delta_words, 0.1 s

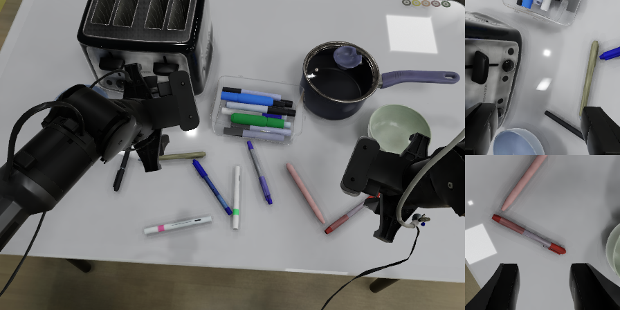R 230 509 176, -2 97 24, 42 -21 88, 34. L -125 491 297, 10 84 54, 16 52 -84, 59. Camera 692, 0 91 42, 100 0 0

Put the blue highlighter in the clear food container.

R right 0 tipaway 0 open 1 L left 32 down 20 near 26 tipnear 7 ccw 4 tipright 1 open 1
